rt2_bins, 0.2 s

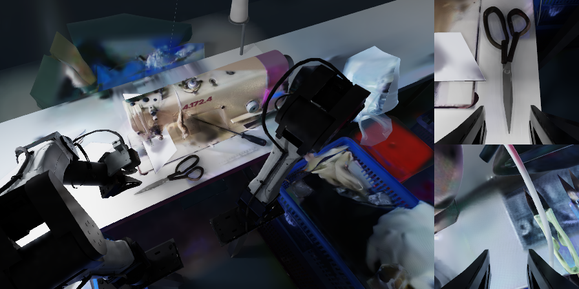R 194 -466 50, 60 3 -80, -36 -89 -30, 35. L 217 88 100, 0 -64 -77, -100 -2 2, 40. Camera -126 2 703, 47 -24 -85, -44 -90 0

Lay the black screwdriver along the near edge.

0 129 136 129 143 136 105 164 128 128 128 128 128 128 152
